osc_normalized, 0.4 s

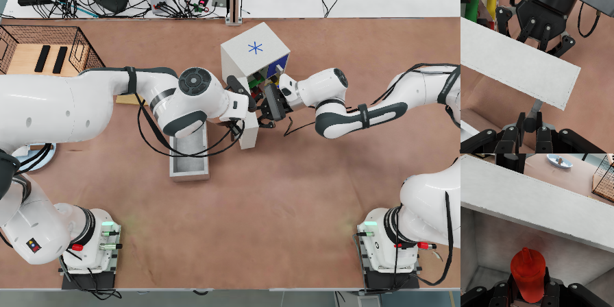R 391 -41 119, -6 79 -61, 90 31 31, 34. L 319 21 207, 16 -25 -96, -82 -57 1, 17. Camera -90 27 1044, 34 0 -94, 0 -100 0

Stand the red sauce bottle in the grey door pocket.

[0.001, -0.001, -0.004, 0.000, 0.000, 0.000, 1.00, 0.000, 0.000, 0.000, 0.000, 0.000, 0.000, 1.00]
